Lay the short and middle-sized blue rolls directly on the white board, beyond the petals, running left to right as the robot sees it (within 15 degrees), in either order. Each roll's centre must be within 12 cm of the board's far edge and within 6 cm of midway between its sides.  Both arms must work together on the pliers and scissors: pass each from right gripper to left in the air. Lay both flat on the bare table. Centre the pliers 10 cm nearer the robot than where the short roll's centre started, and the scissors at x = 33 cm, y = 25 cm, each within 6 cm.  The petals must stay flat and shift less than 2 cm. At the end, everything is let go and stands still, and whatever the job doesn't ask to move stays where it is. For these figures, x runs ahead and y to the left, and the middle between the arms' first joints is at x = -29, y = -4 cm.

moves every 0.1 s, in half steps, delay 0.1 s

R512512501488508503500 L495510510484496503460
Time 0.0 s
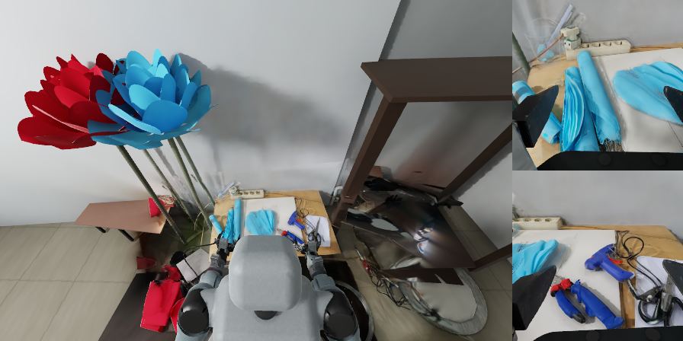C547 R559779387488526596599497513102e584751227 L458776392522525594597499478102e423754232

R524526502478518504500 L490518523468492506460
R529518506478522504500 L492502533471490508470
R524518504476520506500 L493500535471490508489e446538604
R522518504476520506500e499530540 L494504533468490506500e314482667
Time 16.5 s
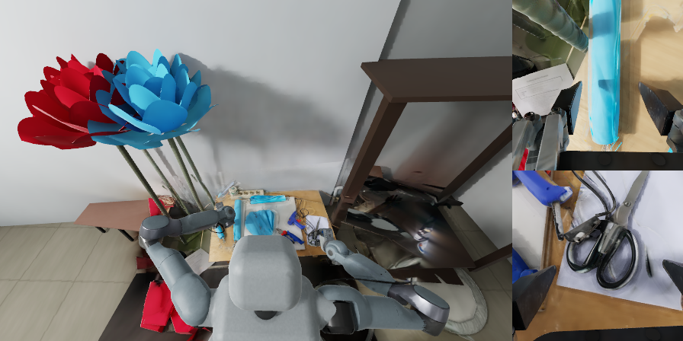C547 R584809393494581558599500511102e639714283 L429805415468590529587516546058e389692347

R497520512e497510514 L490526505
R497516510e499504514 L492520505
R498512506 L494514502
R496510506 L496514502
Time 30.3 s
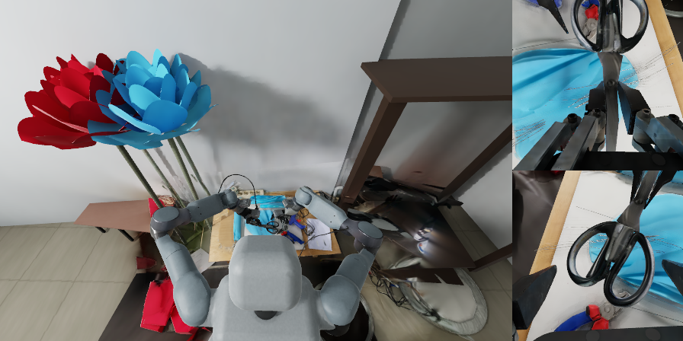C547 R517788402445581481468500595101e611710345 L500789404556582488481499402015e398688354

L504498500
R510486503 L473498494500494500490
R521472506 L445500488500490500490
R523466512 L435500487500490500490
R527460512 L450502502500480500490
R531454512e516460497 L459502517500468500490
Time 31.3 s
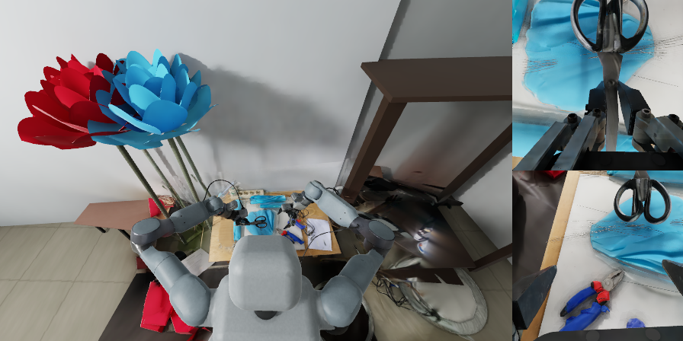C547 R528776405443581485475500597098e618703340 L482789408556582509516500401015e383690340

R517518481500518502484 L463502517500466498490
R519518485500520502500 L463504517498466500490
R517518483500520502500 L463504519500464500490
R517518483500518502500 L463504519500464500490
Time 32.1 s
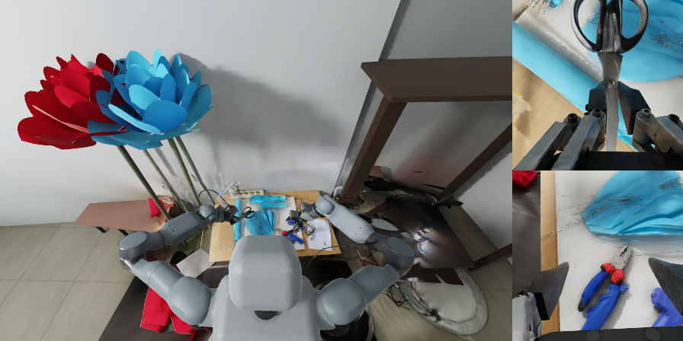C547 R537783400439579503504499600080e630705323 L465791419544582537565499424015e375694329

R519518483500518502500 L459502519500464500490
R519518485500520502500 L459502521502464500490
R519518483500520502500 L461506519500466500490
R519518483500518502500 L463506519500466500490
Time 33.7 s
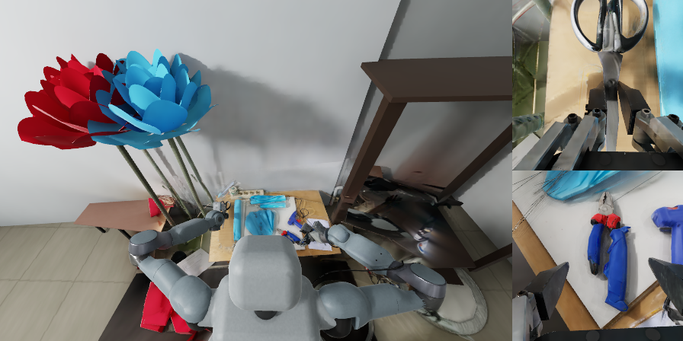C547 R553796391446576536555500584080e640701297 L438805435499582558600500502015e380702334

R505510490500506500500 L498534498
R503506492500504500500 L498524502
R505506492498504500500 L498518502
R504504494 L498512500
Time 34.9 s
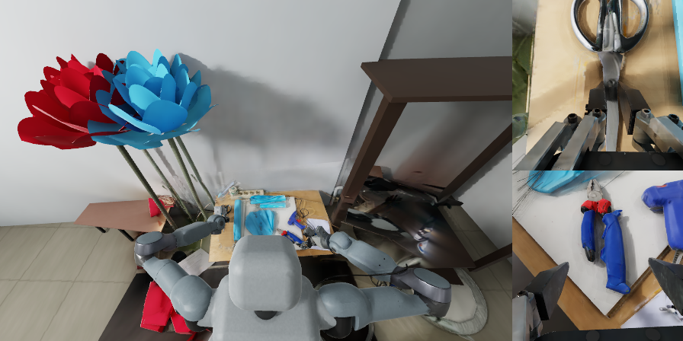C547 R556799388449576542564501577080e641700293 L438814435499582557600500502015e382707335

R500502496
R500502496
hold
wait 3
R485520511 L500500500500500500523
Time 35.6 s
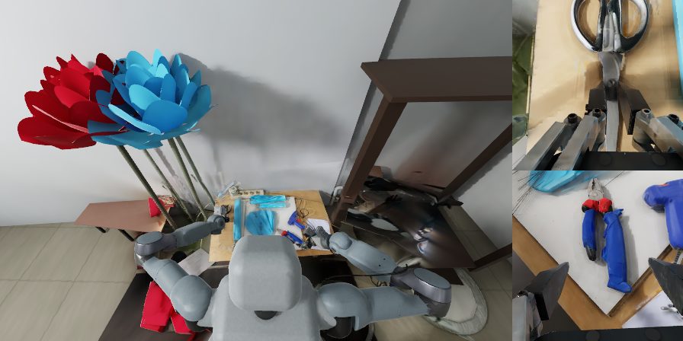C547 R556800388450576541564501577080e641701294 L438814435499582557600500502015e382707335

R473536520 L500500500500500500523
R475532514 L500500500500500500519
R485526515 L500500500500500500506
R485526517
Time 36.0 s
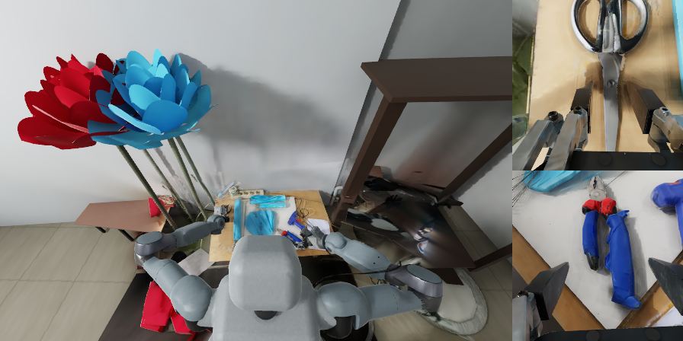C547 R552805391449576541564501577080e639705298 L437814435499582557600500502036e382707335

R481524513
R489520511
R491516511
R494510506
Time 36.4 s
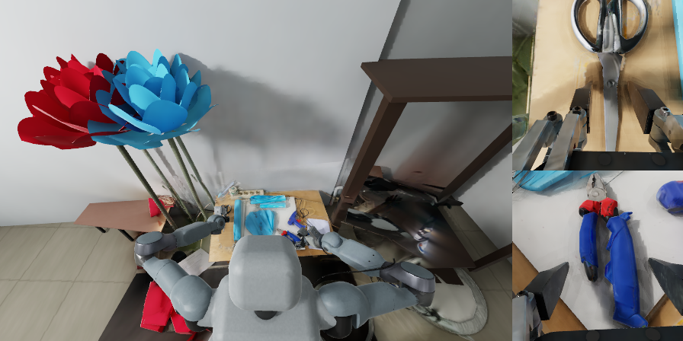C547 R549809393449576541564501577080e638708302 L437814435499582557600500502036e382707335

R492510507
R493512509
R490512507
R493512509
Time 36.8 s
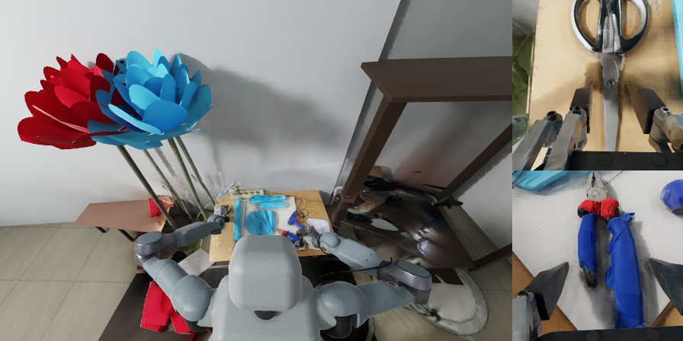C547 R548811394449576541564501577080e637710303 L437814435499582557600500502036e382707335

R494508504500500500460
R498504502500500500460
R500502502500500500460
R500502502502500498460
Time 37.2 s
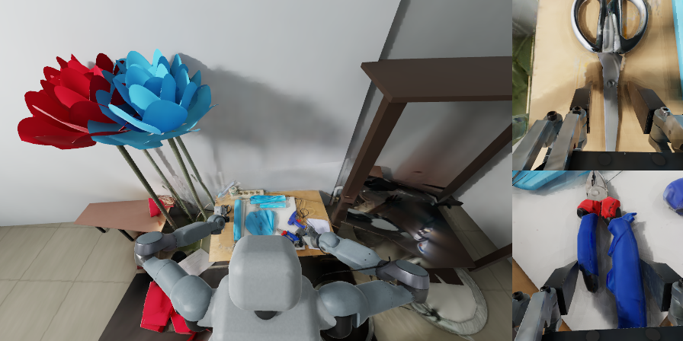C547 R547812395449576541564501577059e636711304 L437814435499582557600500502036e382707335

R500502502502500498460
R500502502500500500460
hold
hold
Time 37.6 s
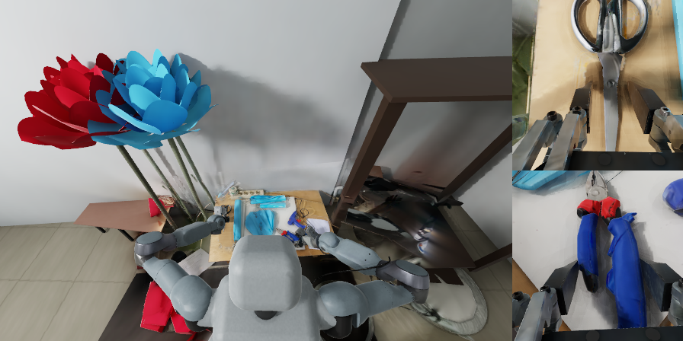C547 R547812395450576542564501577059e636711304 L437814435499582557600500502036e382707335

hold
hold
R510500495 L499472490
R519496487 L501442482
R527494482 L505424484
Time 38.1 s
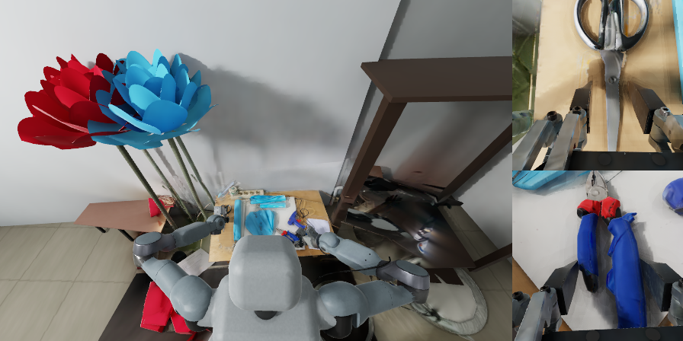C547 R549812393450576542565501576059e637710303 L436809433498582557600501502036e380705333

R513494489 L509450491
R500452496 L521448480502514498500
R496406500 L527432464500526498500
R485392515504496502490 L537440465502532498540
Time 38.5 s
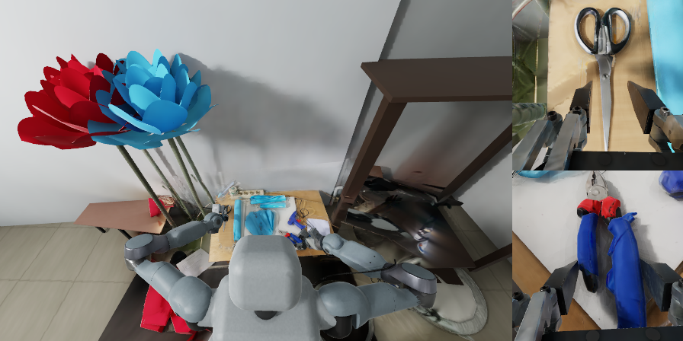C547 R552808390451577540565502576059e638707300 L439800429503582557600500495036e376701329

R473406518506490502490 L546462470502536498540e481492465
R459442511504482502490 L546478466500538500538e484494471
R455464517504478502490 L540478469502536498519
R449478520502476502490 L542478469502536498509
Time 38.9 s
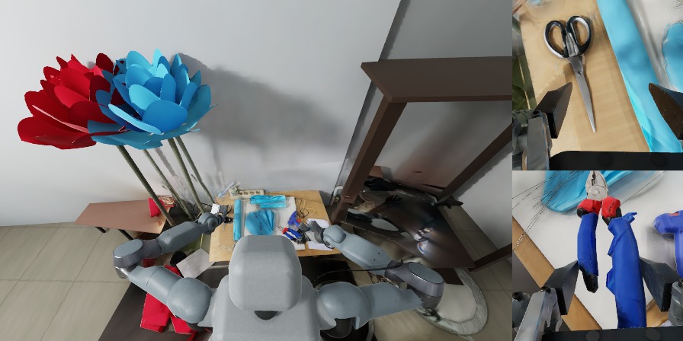C547 R547794392447576536558501582059e639703300 L448792422519581555595499469081e372698322

R454482524502476500490 L538478469502536500500
R456486521502478500490 L540476469500536500500
R455488519502478502490 L538476469500536498500
R455488517502476502490 L540476473502536498500
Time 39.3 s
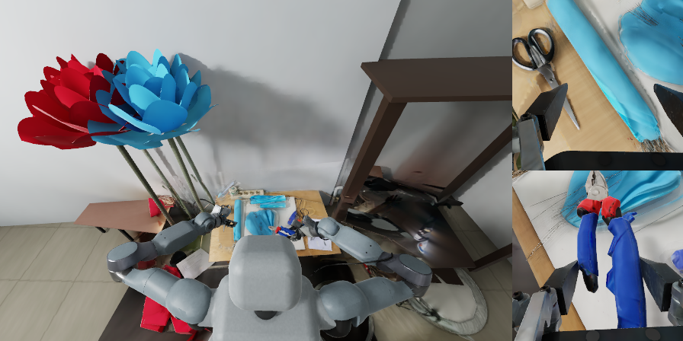C547 R536792394440576525541501591059e635707310 L457787415536580547581498441086e370695318

R453486520502476500490 L536480471502534500500
R453486520502478500490 L538478471502536500500e500476506
R453486520502478502490 L538476471500536500500e503474510
R453488520502476502490 L538476475502536500500
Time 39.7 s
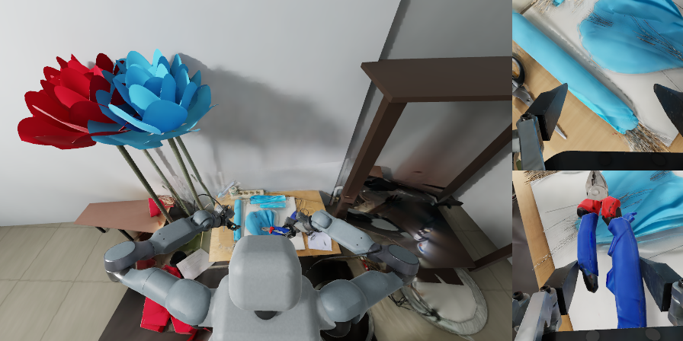C547 R528791396437576516526501596059e631709319 L465783408547580538565498424086e370692318

R453486520502476502490 L538476475502536498500
R453486520502478500490 L536478473502536498500
R455488519502478500490 L536478477502534500500
R453486520502476502490 L544480479502534500500
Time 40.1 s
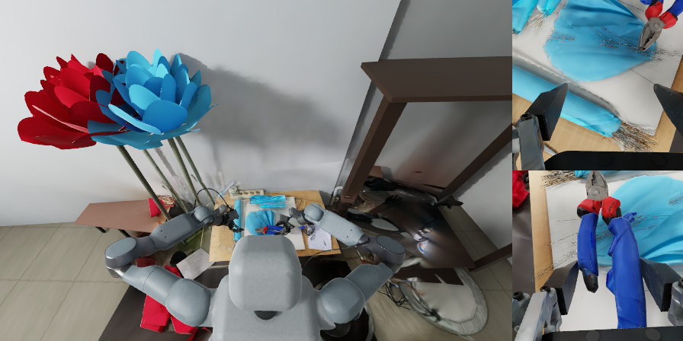C547 R519790399435576505509501600059e625710329 L473779402556579524542498409086e371689321

R457488519502478502490 L551482484502534500500
R475490516502488500490 L532490494500520500500e519482533
R483490511502492500490 L526498502500512500500
R485490509500492500490 L528502504500512500500
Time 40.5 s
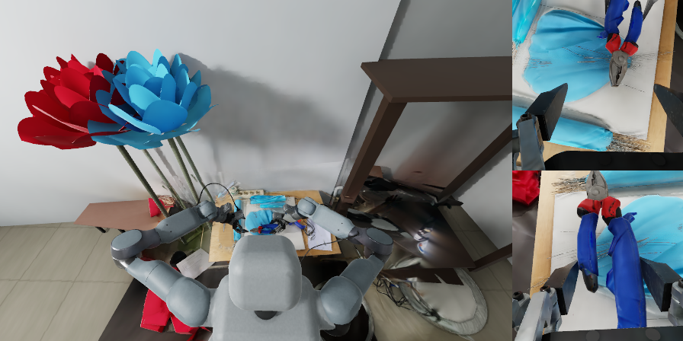C547 R512790401435576497497501600059e618711338 L481776398560579513523499403086e375687328

R481490510500492502490 L530500504502512500500
R487490509502494502490 L522500504502508500500
R490492507502496500490 L520500502500506500500
R488490505502494500490 L518502501500506500500
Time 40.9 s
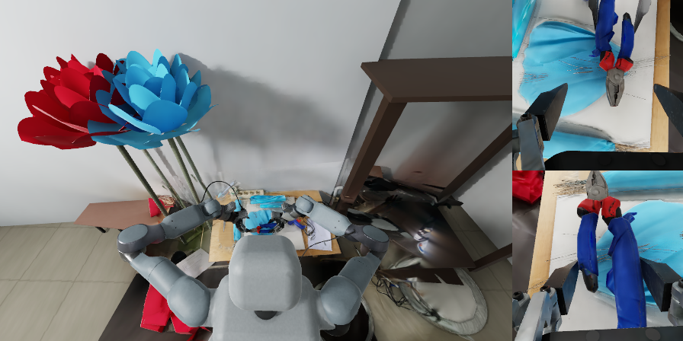C547 R510789402435576494492501600059e616711340 L486776399561579509516499401086e378686333

R488490505 L514502501500506500500
R490490507502496502490 L514502501500506500500
R490492507 L514500503
R490492505500496500490 L512500501500504500500
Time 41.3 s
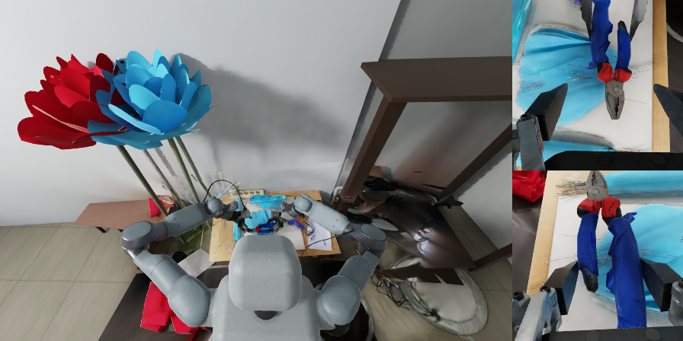C547 R508789402435576493490501599059e614711342 L489777399561579507512499401086e380686336

R492492505 L508500499
R494490506
R496490504
R496492502
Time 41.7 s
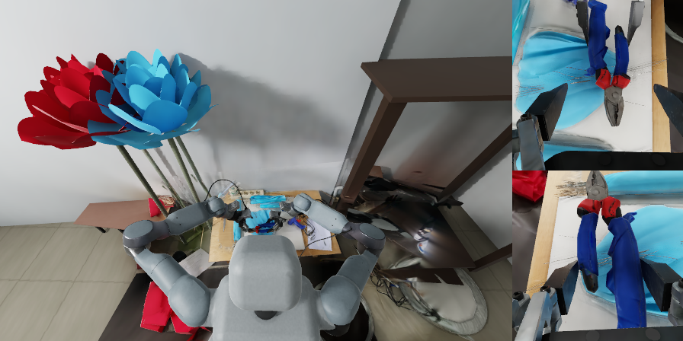C547 R508789403436576492489501599059e613710343 L491777399562579506511499401086e381686337

R496492502
R496492502
R496494502
R496496500
hold
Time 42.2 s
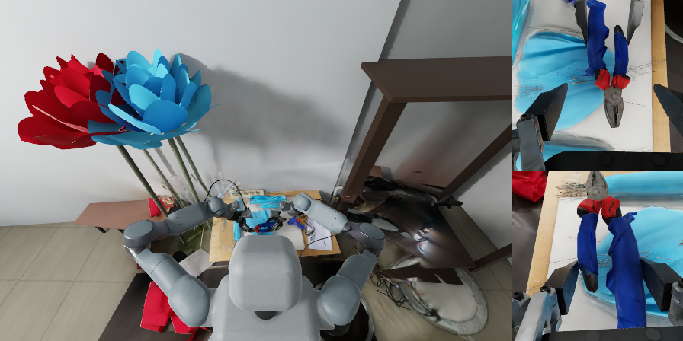C547 R507788403436576492488501599059e613710343 L491777399562579506511499401086e381686337

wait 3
L514520503
L528536504
L522532498
L516524501
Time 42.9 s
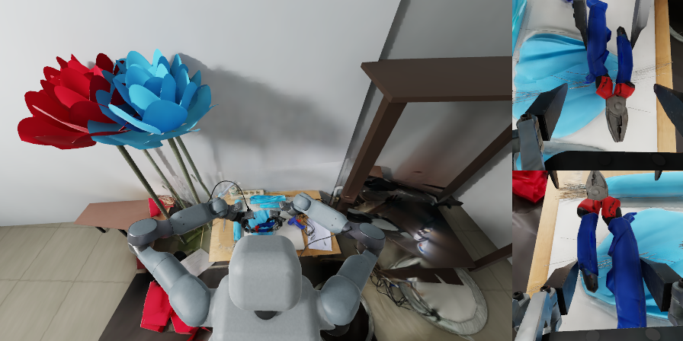C547 R507788403436576492488501599059e613710343 L494781399562579506510500401086e383687340

L516524503
L516524499
L512520501
L510514501
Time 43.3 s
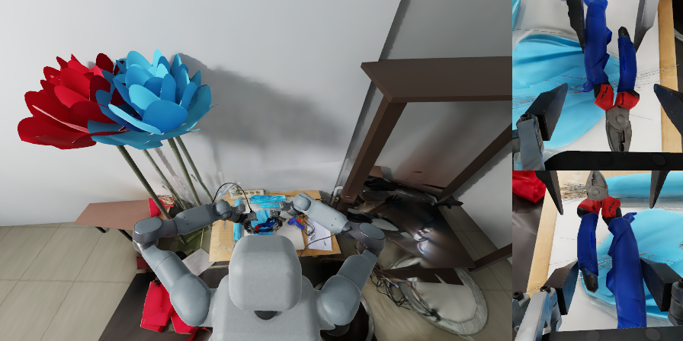C547 R507788403436576492488501599059e613710343 L498786400562579506510500401086e386690343

L506508500
L504508500
L506510502
L508512501
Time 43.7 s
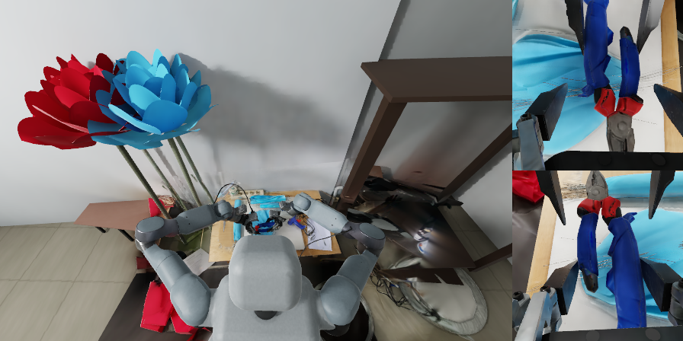C547 R507788403436576492488501599059e613710343 L499787400562579506510500401086e387691344

L508512501
L504508500498500500460
L500504500498500500460
L498502500500500500460
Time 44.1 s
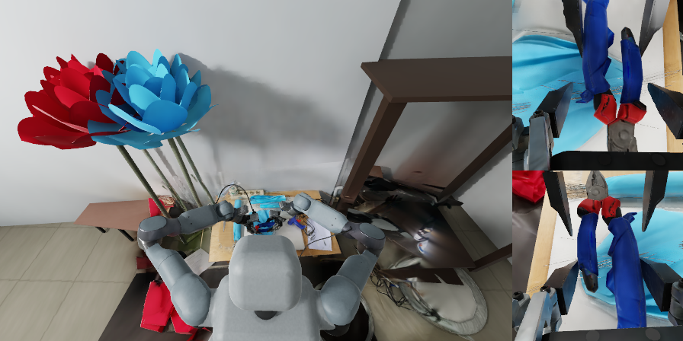C547 R507788403436576492488501599059e613710343 L501789400562579506510499401066e388691345

L498500502500500500460
L498500502500500500460
L498500502500500500460
L498500502500500500460
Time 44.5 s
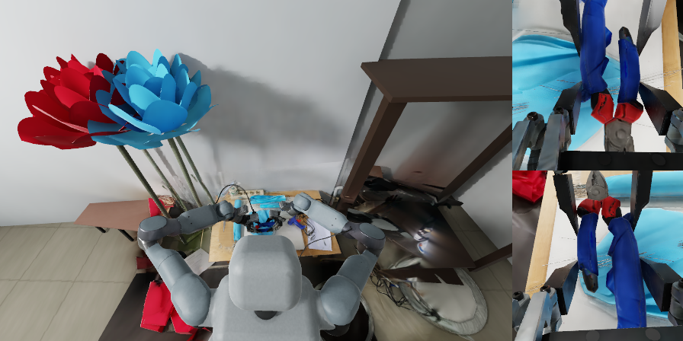C547 R507788403436576492488500599059e613710343 L501789400562579505510499401056e388691346

hold
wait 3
R500500500500500502526
R500500500500500502526
R500502502500500500522
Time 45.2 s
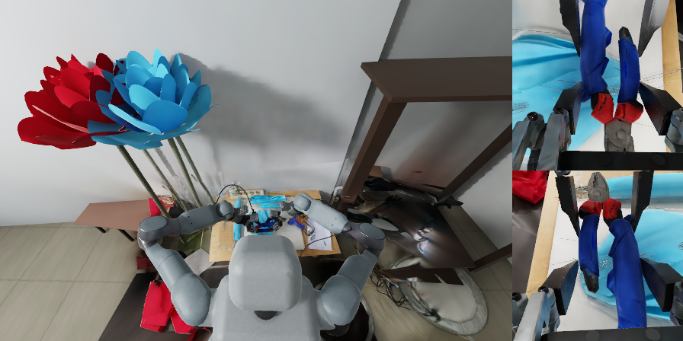C547 R507787403435575492488501599069e613710343 L500790400561579505510499401056e388691346

R504506504502502498507 L506494498
R504506504 L506496496
R504504500 L506496496
R504506502 L504496498
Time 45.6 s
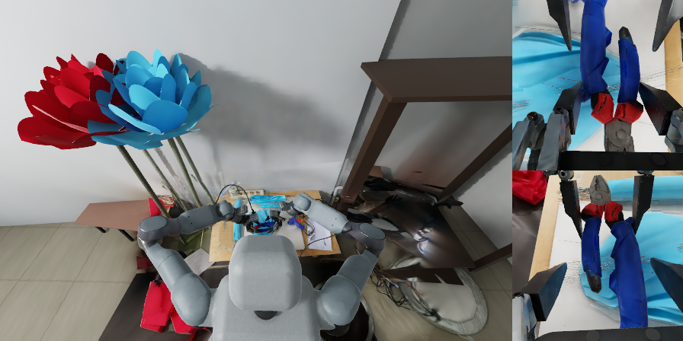C547 R506787403435575492488500599083e613710343 L500790400561579505510499401056e388691345

R516486503 L472498496500494500490
R530468504 L441500492500490500490
R537456507 L429502491500490500490
R537446507 L443504486500482500490
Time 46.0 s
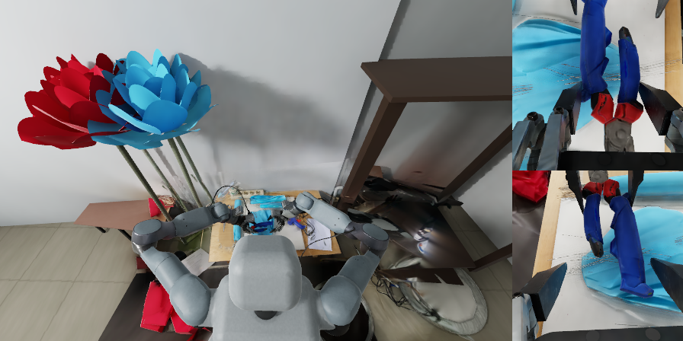C547 R511784403435576492488500599083e616708341 L492789400561579508515499401056e383691340

R539440507 L451504486500472500490
R529456508 L471504482498480500490
R508480505 L472504480498478500490
R498494498 L461504485500470500490
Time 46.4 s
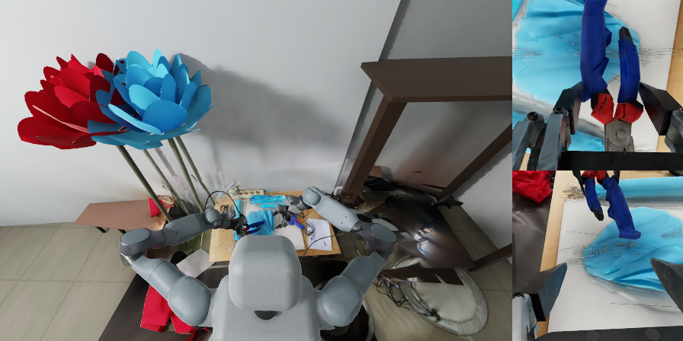C547 R518776404435576493489500599083e619704339 L483789399558579521534499406056e375691328

R496496498 L448508480498466500490
R498496498 L452506478498466500490
R498496498 L454504479500466500490
R498496498 L454506477500466500490
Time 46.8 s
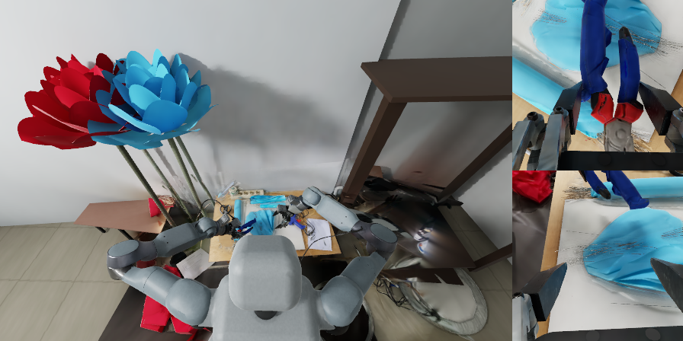C547 R518776404435576493489500599083e619704338 L471790397550579536558500419056e369692317

L454508477498466498490
L454506479498466498490
L452504482500464500490
L454504481500466500490
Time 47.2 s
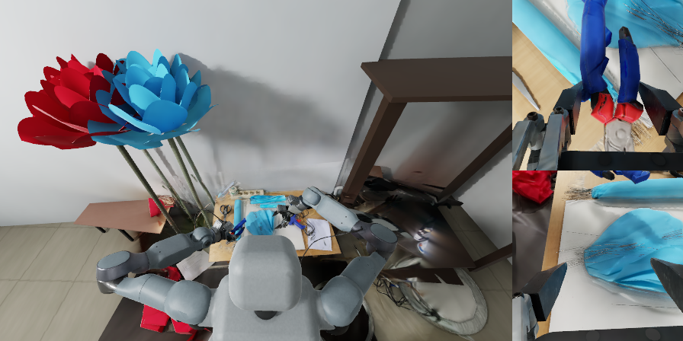C547 R517776404435576492488500599083e619704338 L461791395541579546576499435056e366693308

L454506479500466500490
L452506480500466500490
L452508478498466498490
L452508480498466500490
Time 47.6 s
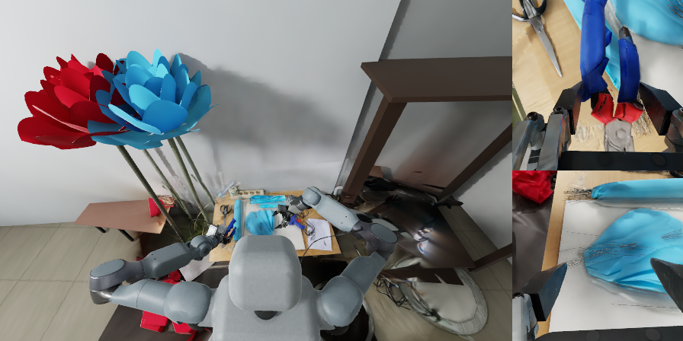C547 R517776404435576493489500599083e619704338 L450792393527578556591499458056e364692301

L450508482500466500490
L454508479500466500490
L450510480498464500490
L454510481498466500490
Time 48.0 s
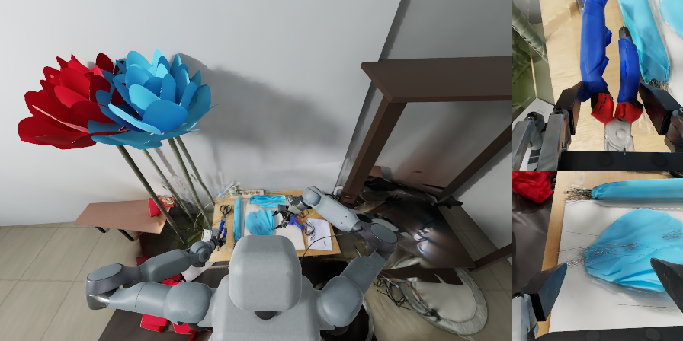C547 R517775404435576493489500599083e619704338 L439793390511578561599499484056e364692298

L465536485498476500490
L479560488498486500490
L483558489498490502490
L490550495e505524516
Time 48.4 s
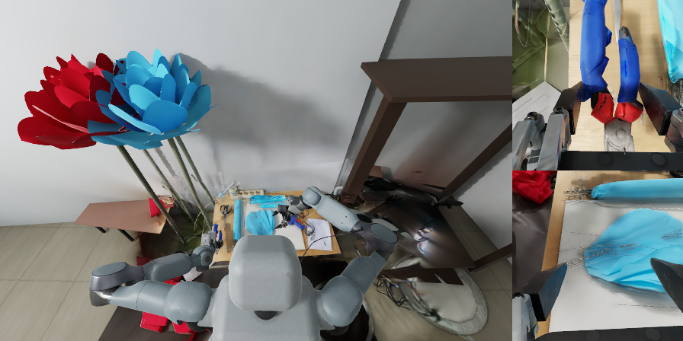C547 R517775404435576493489500599083e619704338 L432800388501578562600498501056e364694300

L498544498e505524512
L498540498
L498532498
L500526498
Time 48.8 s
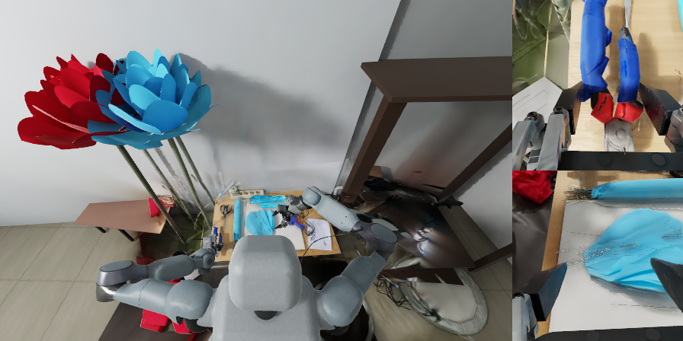C547 R517775404435576493489500599083e619704338 L432807388500578562600499502056e365698304

L500522496
L500518498
L500518498
L502518498
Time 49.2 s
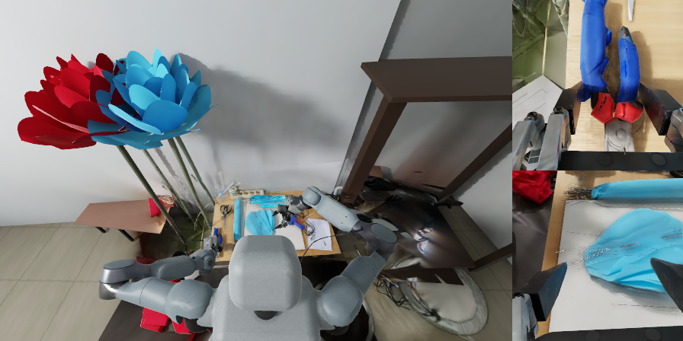C547 R517775404435576493489500599083e619704338 L431811388499579562600499502056e366700305

L502518498
L500514498
L500508498
L500504498
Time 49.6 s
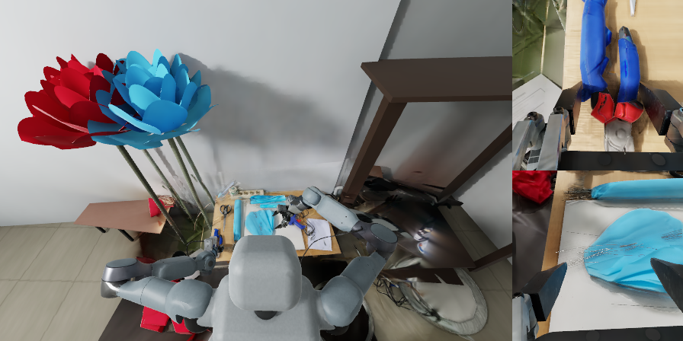C547 R517775404435576493489500599083e619704338 L431814388499579562600499503056e367701307

L502504498
L502504498
L502504498
hold
hold
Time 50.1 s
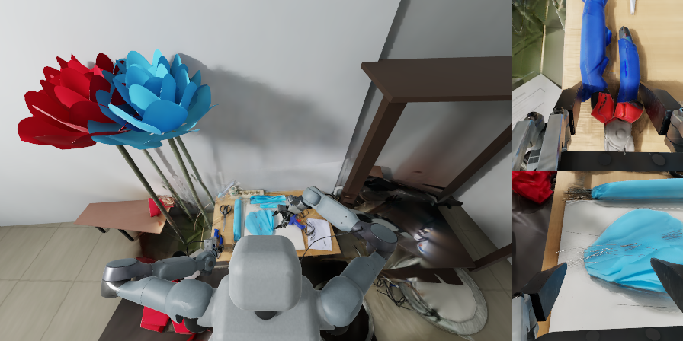C547 R517775404435576493489500599083e619704338 L431814388499579562600499502056e367701307

hold
L500500500500502500524
L500500500500500500524
L498500498500500500520
L498502496500500500506
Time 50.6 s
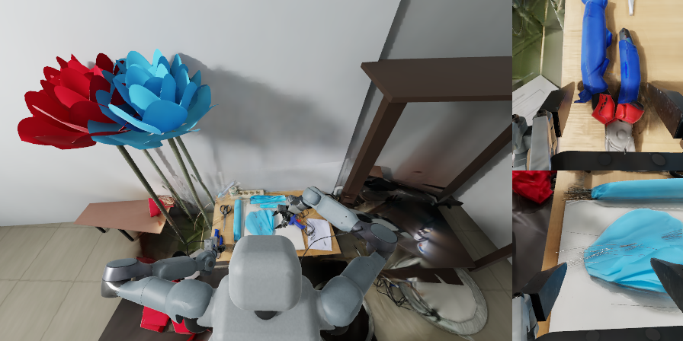C547 R517775404435576493489500599083e619704338 L432814388500578562600499501075e367701307

L498502496
L500502496
hold
L501462482
L500422468
